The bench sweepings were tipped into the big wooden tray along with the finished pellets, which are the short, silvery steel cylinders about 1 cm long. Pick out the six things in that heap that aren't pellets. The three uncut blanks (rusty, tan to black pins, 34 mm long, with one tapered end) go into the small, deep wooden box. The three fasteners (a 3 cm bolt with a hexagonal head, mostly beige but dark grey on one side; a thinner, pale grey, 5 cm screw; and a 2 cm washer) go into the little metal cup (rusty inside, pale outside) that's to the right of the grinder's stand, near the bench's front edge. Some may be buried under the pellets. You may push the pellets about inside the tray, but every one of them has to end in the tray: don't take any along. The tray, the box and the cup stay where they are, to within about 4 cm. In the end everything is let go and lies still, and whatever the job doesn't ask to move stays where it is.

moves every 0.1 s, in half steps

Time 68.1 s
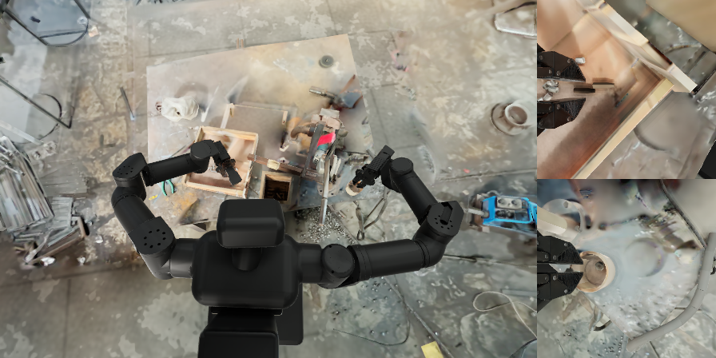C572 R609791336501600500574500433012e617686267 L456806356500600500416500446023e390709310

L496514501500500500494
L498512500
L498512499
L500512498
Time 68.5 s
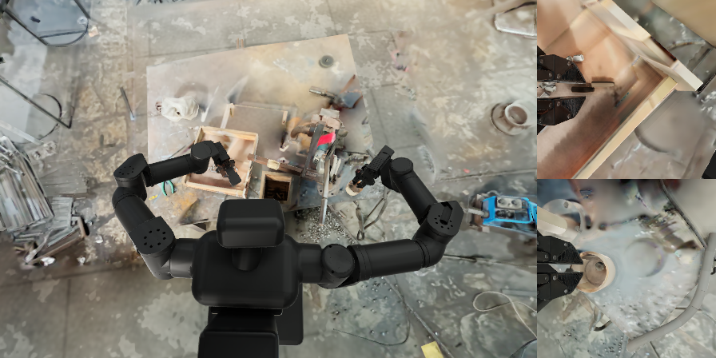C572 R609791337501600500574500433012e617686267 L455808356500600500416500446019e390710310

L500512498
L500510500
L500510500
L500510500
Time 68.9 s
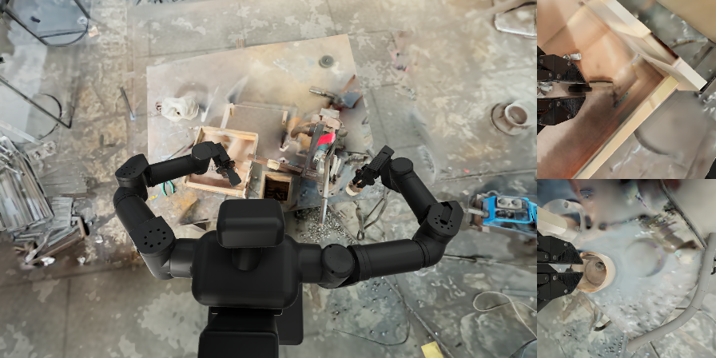C572 R609791337501600500574500433012e617686267 L455810356500600500416500446019e391710310

L500508500
L500506500
L500500500
hold
L500498500
L500496500
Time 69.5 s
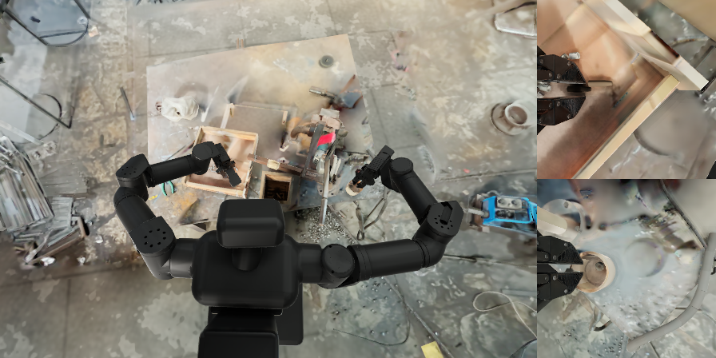C572 R609791337501600500574500433012e617686267 L455811356500600500415500447019e391711310

hold
hold
hold
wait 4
L500500500500500500481
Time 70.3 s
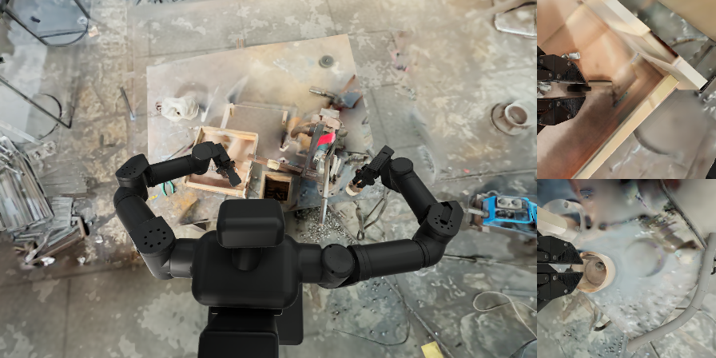C572 R609791337501600500574500433012e617686267 L455810356500600500415500447016e391711310

L500500500500500500481
L500500500500500500488
L500500500500500500492
L500500500500500500492
L500500500500500500492
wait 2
L500474500
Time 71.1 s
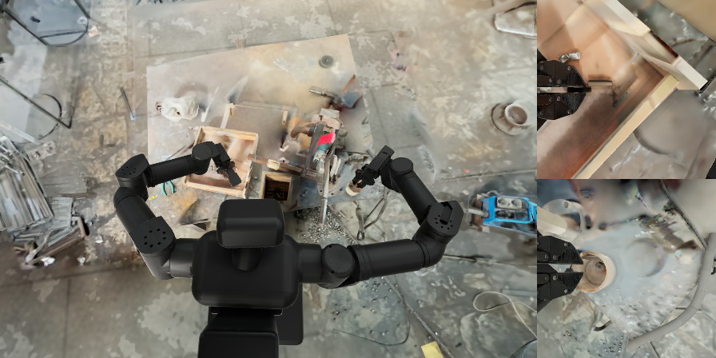C572 R609791337501600500574500433012e617686267 L455810355500600500415500447009e390710310

L500446500
L503418505
L503406505
L503416505
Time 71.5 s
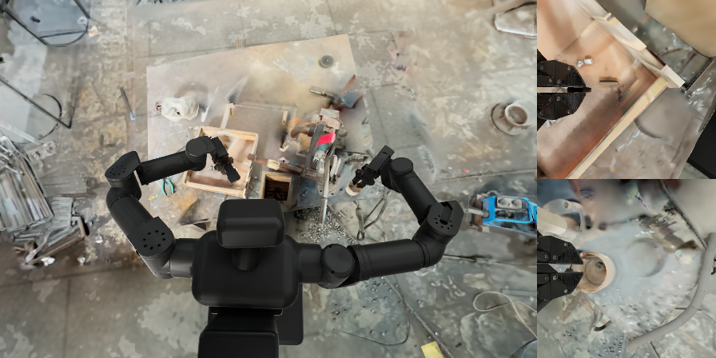C572 R609791337501600500574500433012e617686267 L455795355499600500416499446009e387705310

L503430505
L500462502
L501486504e497504497
Le499510496
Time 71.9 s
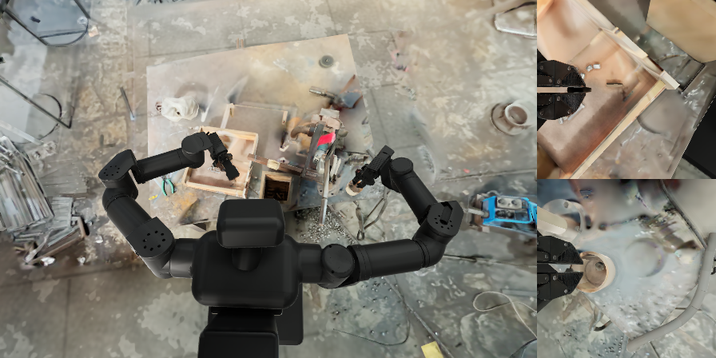C572 R609791337501600500574500433012e617686267 L455787356500600500415500447009e385703310

hold
hold
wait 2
R502504501 L526488489
R505508505 L552476478500498498492
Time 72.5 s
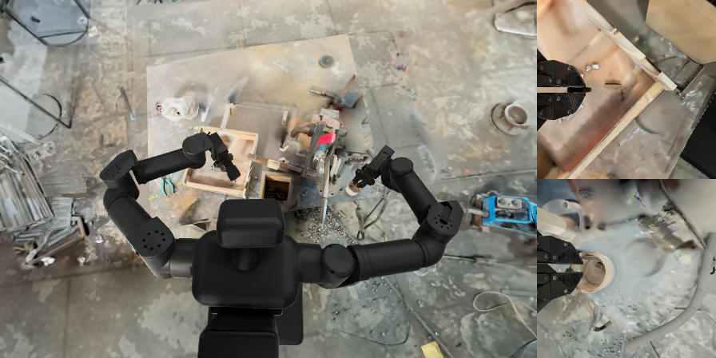C572 R609792337501600500574500433012e617686267 L457786355499600500416499446009e386704310

R507510504 L571468471499498496492
R504512501 L567468472
R504512501 L567468470499498496492
R502508500 L545478482
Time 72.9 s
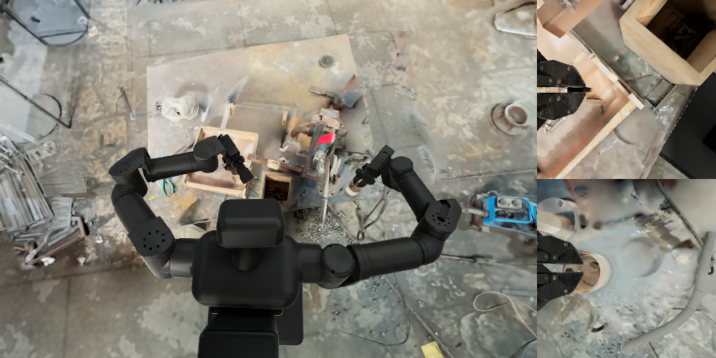C572 R610793338501600500574500433012e617687269 L470781349501600499417501444009e392705314

R501508498 L545480482
R501510498 L554476478500498498492
R501512498 L571470471
R500508498 L545480484
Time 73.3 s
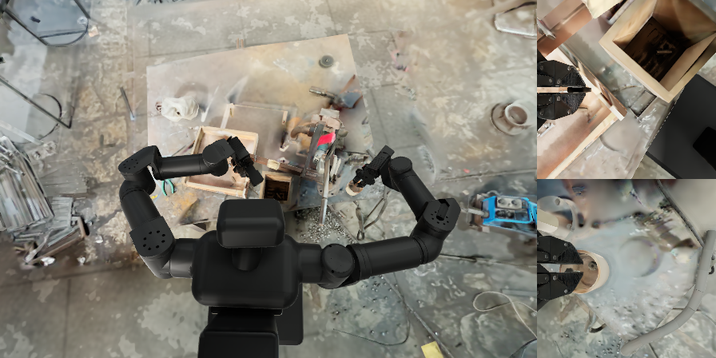C572 R610795338501600500574500433012e616687269 L480777345502600499418501443009e398706317

R500508498 L545484482501498496492
R500508498 L554484478
R501510498 L572480467e553492530
R501508498 L546488478500500498492e537484523
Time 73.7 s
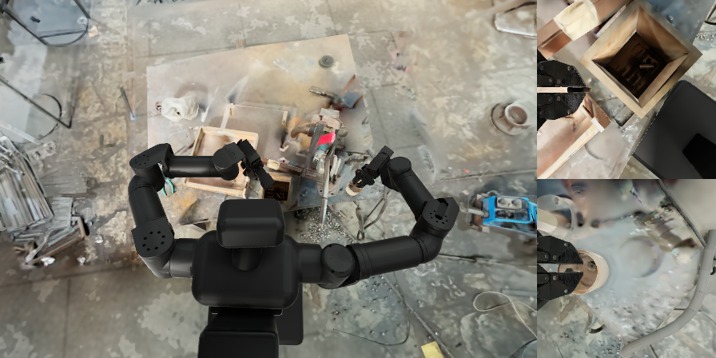C572 R610796338501600500574500433012e616687270 L490774341504600499419503442009e406707321

R501508498 L543490483
R500508498 L556492475500498498492
R500510498 L572492467500498498492
R500508498 L544496478
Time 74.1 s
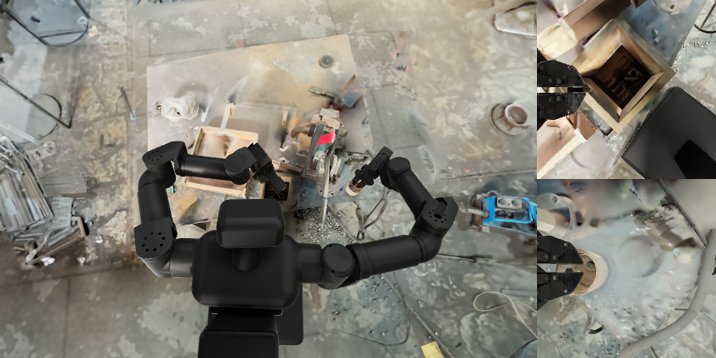C572 R610797338501600500574500433012e616688270 L501772336505600499420504440009e415706324

R501508498 L542508479e543490514
R501508498 L554516476498498499492e553492513
R500510498 L565516471
R500510498 L543540481
